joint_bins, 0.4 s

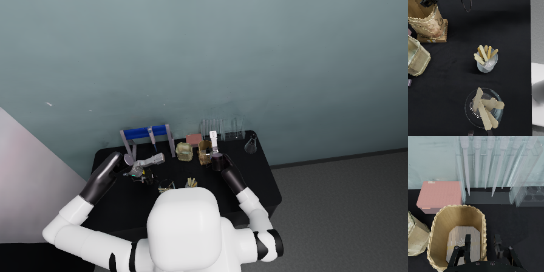R joints 35 14 -31 -82 54 46 -43, 629 -124 133, 79 2 -61, 3 -100 0, 37. L joints -71 67 67 -108 -22 47 -70, 396 212 216, 11 -40 -91, -98 -22 -3, 21. Camera -111 -24 1213, 62 -4 -79, -8 -100 -1

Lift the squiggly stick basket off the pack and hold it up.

130 128 127 133 128 125 131 0 121 129 135 129 125 127 130 75
